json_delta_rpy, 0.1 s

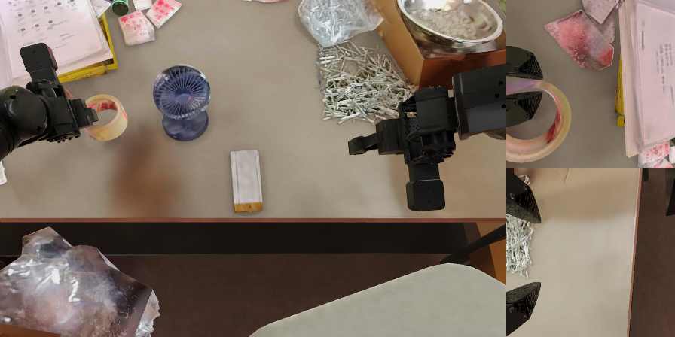R 510 -218 121, 34 0 -94, 0 100 0, 77. L 667 415 71, 54 15 -83, 26 -97 0, 15. Camera 135 64 815, 45 -3 -89, -8 -100 0

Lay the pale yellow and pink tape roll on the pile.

{"left": {"position": {"x": -1.7, "y": -3.6, "z": 0.1}, "rotation": {"roll": 0.0, "pitch": 0.1, "yaw": -0.6}, "grip": 0.00}}
